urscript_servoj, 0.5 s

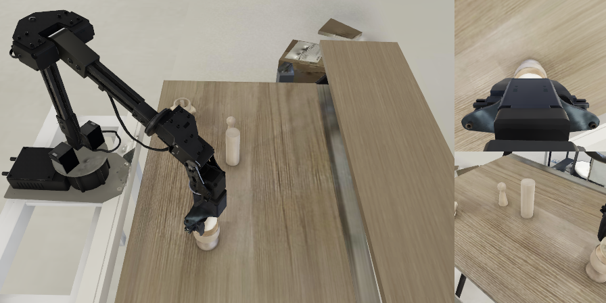R joints -30 6 19 2 64 -2, 265 -144 83, 0 1 -100, -49 -87 -1, 38. Camera 319 -478 645, -3 65 -76, 100 4 0
servoj([-0.5160, 0.0977, 0.3352, 0.0342, 1.1091, -0.0285])
rq_move(66)

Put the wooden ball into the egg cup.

servoj([-0.5113, 0.1230, 0.3526, 0.0330, 1.0660, -0.0104])
rq_move(96)
